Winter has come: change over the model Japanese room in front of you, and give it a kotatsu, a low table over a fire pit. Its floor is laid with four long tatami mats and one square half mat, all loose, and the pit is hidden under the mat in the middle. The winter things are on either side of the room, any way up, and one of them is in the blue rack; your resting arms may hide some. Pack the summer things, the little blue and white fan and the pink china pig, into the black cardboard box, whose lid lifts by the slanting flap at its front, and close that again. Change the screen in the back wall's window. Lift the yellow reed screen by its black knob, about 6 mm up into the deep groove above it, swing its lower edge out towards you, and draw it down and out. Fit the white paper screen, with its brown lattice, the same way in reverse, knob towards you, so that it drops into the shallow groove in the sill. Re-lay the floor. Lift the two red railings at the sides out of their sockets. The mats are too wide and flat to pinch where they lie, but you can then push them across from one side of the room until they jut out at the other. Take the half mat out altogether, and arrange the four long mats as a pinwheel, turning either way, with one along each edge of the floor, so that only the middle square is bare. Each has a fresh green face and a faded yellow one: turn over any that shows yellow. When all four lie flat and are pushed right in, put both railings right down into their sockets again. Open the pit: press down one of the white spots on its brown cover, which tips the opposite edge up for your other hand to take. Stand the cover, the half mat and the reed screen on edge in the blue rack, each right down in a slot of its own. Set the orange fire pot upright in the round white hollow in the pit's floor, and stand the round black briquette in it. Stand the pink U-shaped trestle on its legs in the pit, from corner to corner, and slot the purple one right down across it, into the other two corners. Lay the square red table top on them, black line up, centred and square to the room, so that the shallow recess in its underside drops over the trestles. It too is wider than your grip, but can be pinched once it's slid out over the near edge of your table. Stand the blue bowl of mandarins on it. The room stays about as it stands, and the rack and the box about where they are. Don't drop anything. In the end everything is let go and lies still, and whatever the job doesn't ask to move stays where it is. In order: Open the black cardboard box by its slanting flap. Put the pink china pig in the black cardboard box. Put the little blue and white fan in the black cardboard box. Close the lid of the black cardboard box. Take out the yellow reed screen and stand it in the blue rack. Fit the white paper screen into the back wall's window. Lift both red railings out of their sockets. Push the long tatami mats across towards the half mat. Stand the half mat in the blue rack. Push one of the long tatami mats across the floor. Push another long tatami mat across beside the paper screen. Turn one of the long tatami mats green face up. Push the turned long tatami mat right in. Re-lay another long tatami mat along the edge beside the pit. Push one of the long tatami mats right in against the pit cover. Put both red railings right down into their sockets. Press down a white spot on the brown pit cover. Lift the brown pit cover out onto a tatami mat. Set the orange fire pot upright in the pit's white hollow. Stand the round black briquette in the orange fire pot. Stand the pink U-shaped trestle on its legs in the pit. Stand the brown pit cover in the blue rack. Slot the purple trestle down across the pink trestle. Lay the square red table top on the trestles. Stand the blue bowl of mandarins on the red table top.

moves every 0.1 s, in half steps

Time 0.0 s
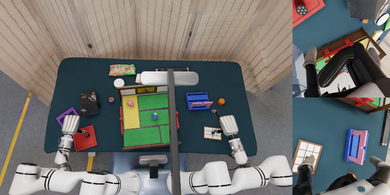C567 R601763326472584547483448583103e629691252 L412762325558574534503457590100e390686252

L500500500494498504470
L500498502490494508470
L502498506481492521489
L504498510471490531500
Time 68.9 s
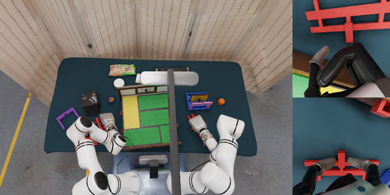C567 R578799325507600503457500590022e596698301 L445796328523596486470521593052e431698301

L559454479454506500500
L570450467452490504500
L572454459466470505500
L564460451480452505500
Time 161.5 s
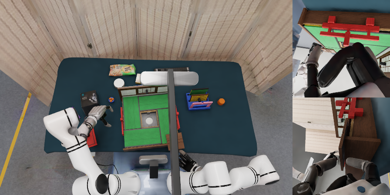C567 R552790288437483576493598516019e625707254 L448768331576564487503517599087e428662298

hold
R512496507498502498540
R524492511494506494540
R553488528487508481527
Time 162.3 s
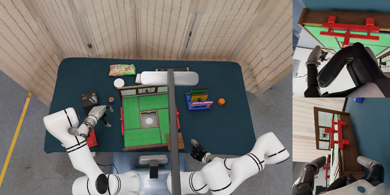C567 R572787300442515580521598497062e624683273 L448768331576564487503517599087e428662298

R584498594476488453500
R576498599480480453500
R574498601484474455500
R566498599486470455500
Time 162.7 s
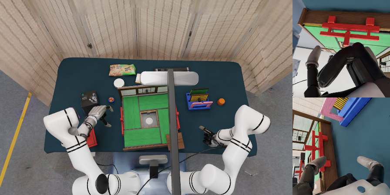C567 R592788322443550565558581489062e597664298 L448768331576564487503517599087e428662298

R560500591486466455500
R556498585490462458500
R559498581492460460500
R559496575494460460500
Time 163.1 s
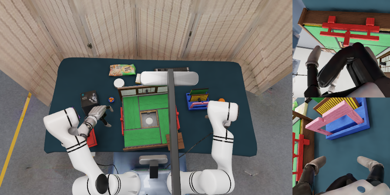C567 R605787340447571546581559503062e574667307 L448768331576564487503517599087e428662298

R557496571496458462500
R557496565500456462500
R561496563502456462500
R559498561504454464500
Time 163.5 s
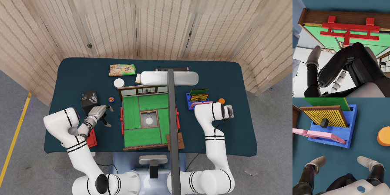C567 R616787353455583532589538527062e566675309 L448768331576564487503517599087e428662298

R562500557505454466500
R564506549509454466500
R564508551511454468500
R560524549513456471500
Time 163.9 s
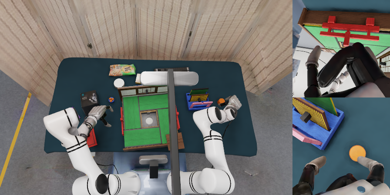C567 R631787366468592525578510562062e569692309 L448768331576564487503517599087e428662298

R556534548517456475500
R527540523509476486500e543570476
R508536504502496496500
R496518506
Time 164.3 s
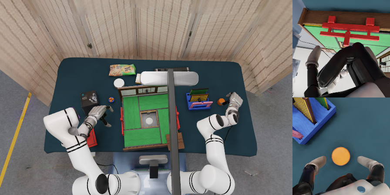C567 R636794372473593525568500573062e576705306 L448768331576564487503517599087e428662298

R500508498
R504500498
hold
hold
R500508500
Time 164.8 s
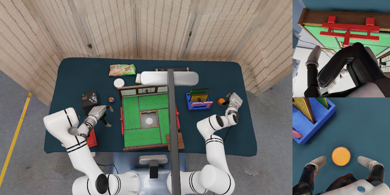C567 R636795372473593526568500573062e576707305 L448768331576564487503517599087e428662298

R498514502
R496528504
R494536506
R494530502
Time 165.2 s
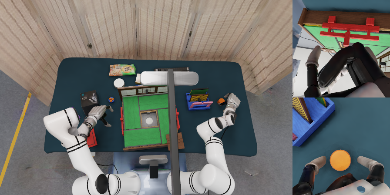C567 R635800373473593525568500573063e576711303 L448768331576564487503517599087e428662298

R498520500
R500508500
R500504498
hold
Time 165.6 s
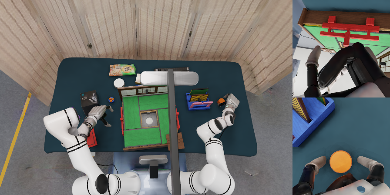C567 R634802373473593526568500573063e577713302 L448768331576564487503517599087e428662298

hold
R500500498500500500460 L500500500500500500474
R500500498500500500460 L500500500500500500474
R500500500500500500460 L500500500500500500490
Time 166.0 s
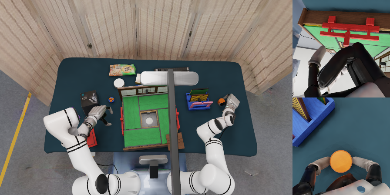C567 R635802373473593526568500573042e577713302 L448768331576564487503517599065e428662298

R500500500500500500464
R500500500500500500464
R500500500500500500464
hold
R500486500 L510494500504502496500
R500472500 L522490501506504494500
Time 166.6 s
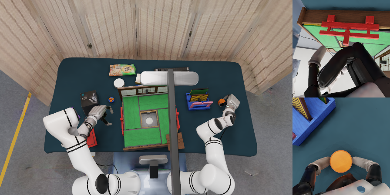C567 R635800372473593525569500573042e577709303 L450767332577563488504515599065e427663298

R482434499499498514490 L552480500513508487500
R466406497497498526490 L574468503517510481500
R442396489496496540490 L592460502521512477500
R425398483496496552490 L600456502525514475500
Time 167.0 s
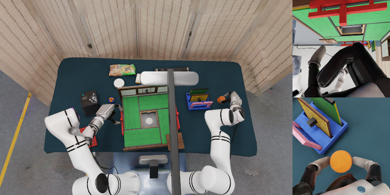C567 R626783369451584524567519572042e582686307 L465760333583554489513500599065e427668299

R415414472494496554490 L606456501525516471500
R411426470496496554490 L606456503525516471500
R408448460494496556490e568434451 L606456503525516473500
R406458458496496554490e554460460 L606456503525516473500e510556510
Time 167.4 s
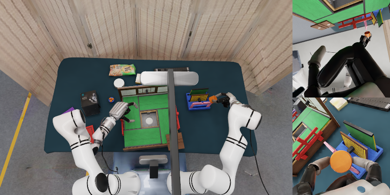C567 R607769363421557521553547571042e596667300 L487751333591539487523478595065e429679302

R400466458496496554490 L604456503525516473500e514556509
R394470457496496556490 L604454505525516471500
R394470455498496556490 L606454503525516473500
R394470455498498556490 L608454501525516473500
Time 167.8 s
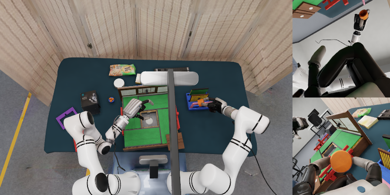C567 R585763354404521519528566570042e601667297 L509741334596524483526456586065e434690304

R394468457497500558490 L598458500523514475500
R394464457497500560490 L586462500521514479500
R398460457495500560490 L560474501515510485500
R398456457495498558490 L538484500510506490500
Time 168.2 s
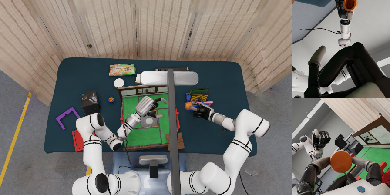C567 R563755345404480519498574568042e605674296 L524735335597513478526442577065e442697305

R400450458497498558490 L518492501504502496500
R402446460495500560490 L508496498
R409450464494500556490
R415452466496500552490
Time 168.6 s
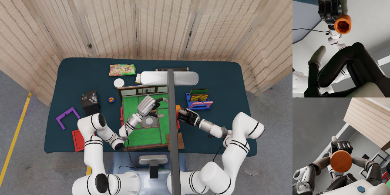C567 R543745337420444520468569565042e606684296 L525734335597513477526441576065e444698305

R443466475496500536490
R467480487497500522490
R486490495500502510490
R496496498
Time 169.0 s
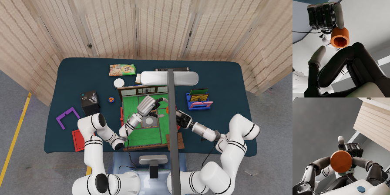C567 R537741334428433521459564564042e605690296 L525734334597513477526441576065e444698305

hold
hold
hold
L506504500
L512508501
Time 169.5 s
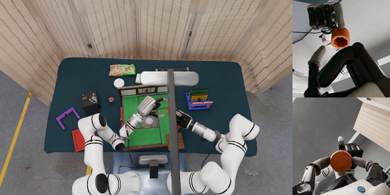C567 R537741335429433521459564564042e605690296 L526735334597512477526441576065e445699305

L524516501
L532522501502500498500
L528518501
L518512501
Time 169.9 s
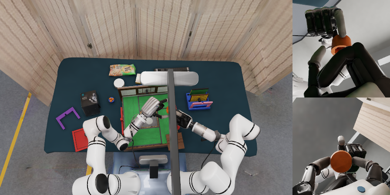C567 R537741335429433521459564565042e605690296 L531738335597512477525440576065e448703304

L508504500
hold
hold
hold
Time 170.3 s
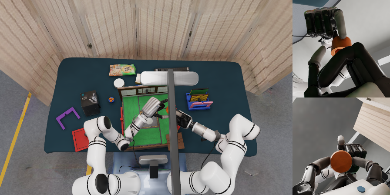C567 R537741335429433521459564565042e605690296 L532738335597512477525440576065e449704304

L500500502500500500460
L500500502500500500460
L500500500500500500463
L500500500500500500463
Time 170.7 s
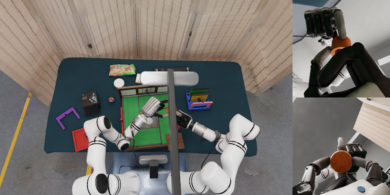C567 R537741335429433521459564565042e605690296 L532738335597512477525440576042e449704304

L500500500500500500463
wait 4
R500500500500500500524
R500500500500500500524
R500500500500500500518
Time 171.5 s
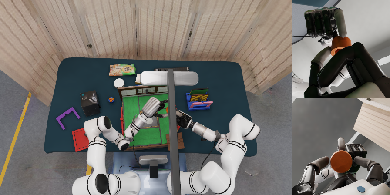C567 R537741335429433521459564565051e605690296 L532738335597512477525440576042e449704304

R500500500500498500506
hold
R500502500
R510510498
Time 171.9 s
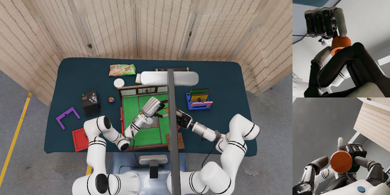C567 R537741335429433520458564564053e606691296 L532738335597512477525440576042e449704304

R518516497
R550524494500500492500
R574528491501498484500
R592512496503498468500 L494510502500502508490
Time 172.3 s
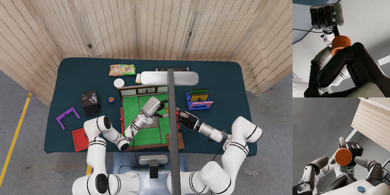C567 R546745334425437520461566564053e608691294 L532738335597512477525440576042e449704304

R594494496506496456500 L488518501497502516490
R570488501505496466500 L472540505497500534490
R542494500501496480500 L462556506496500546490
R516498499500498490500 L454564508496502552490
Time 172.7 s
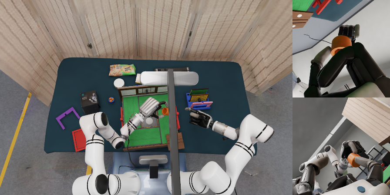C567 R561744333412456516476571566053e610678292 L526748335590536476541451577042e447693306

R506500502 L454566508496502556490
L452568508495500558490
L454568506496502556490
L452568506496502556490
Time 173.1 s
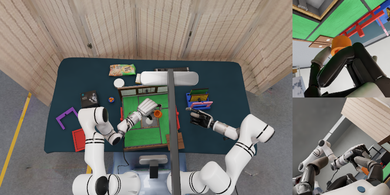C567 R561744333411457516477572566053e611678291 L516763337567569473557474578041e451680307

L452568508496502556490
L456568506494500554490e544462494
L458570504494500552490e552476492
L480554499495500528490
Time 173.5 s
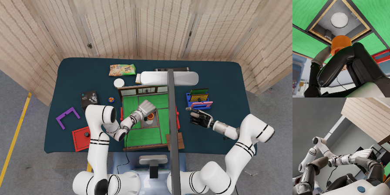C567 R561744333411457516477572566053e610677291 L508777338538587470563499578041e460673306

L496538500500502508490
L496522500
L496508500
hold
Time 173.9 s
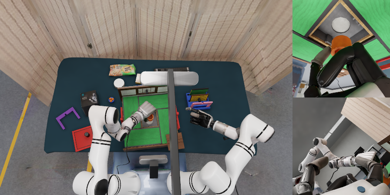C567 R561744333411457516477572566053e610677291 L507780338536588470563500577041e461676306

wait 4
L496506502498500496490
L494510502496500492490
L494522500
L496534498
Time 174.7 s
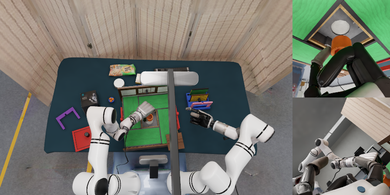C567 R561744333411457516477572566053e610677291 L507783339539587469563499577041e459679307

L500542496
L500544498
L500542498
L500538498
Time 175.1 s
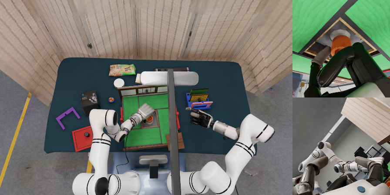C567 R561744333411457516477572566053e610677291 L507792339539587469563499577041e459687307

L498528496
L498520496
L500510498
hold
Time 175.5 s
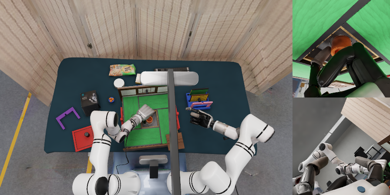C567 R561744333411457516477572566053e610677291 L507795338540587469563499577041e459691307

hold
hold
L500502498498500500517
L500502498498500500517
L498502498500500502512
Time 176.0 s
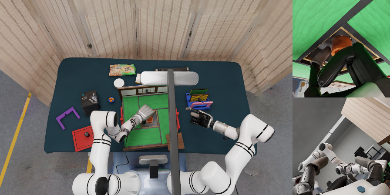C567 R561744333411457516477572566053e610677291 L507795338539586469563499577045e459691307

L500498500500500500505
L502496500
hold
L500486502
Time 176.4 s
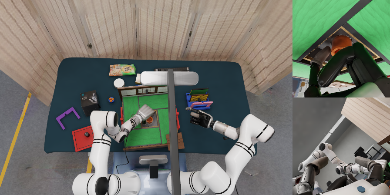C567 R561744333411457516477572566053e610677291 L507795338539586468563499577045e459689307

L500474500
L508442498504504500500
L514418497506510500500
L477412487514510505500
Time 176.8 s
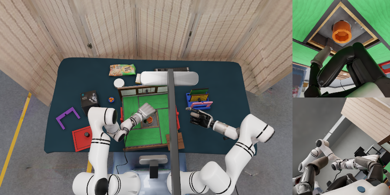C567 R561744333411457516477572566053e610677291 L507783336537588469567498574045e458680307

L433422475518508509500
L399448470512498509500
L385462477510490506500
L375478476508486508500
